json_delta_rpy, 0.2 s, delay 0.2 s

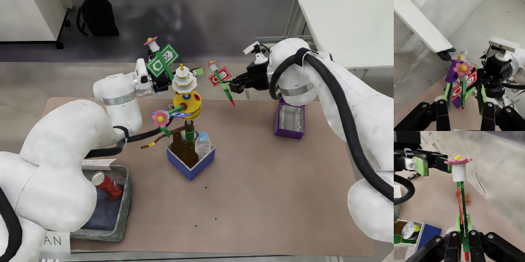R 669 -125 188, 28 78 -56, 80 -51 -32, 9. L 696 -32 231, 24 -97 3, -70 -16 69, 43. Camera 28 -5 952, 51 -2 -86, -2 -100 0

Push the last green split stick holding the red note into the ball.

{"right": {"position": {"x": 0.0, "y": -0.1, "z": -0.3}, "grip": 0.00}, "left": {"position": {"x": -10.3, "y": 8.0, "z": 18.4}, "rotation": {"roll": 0.4, "pitch": -2.8, "yaw": -4.1}, "grip": 0.48}}
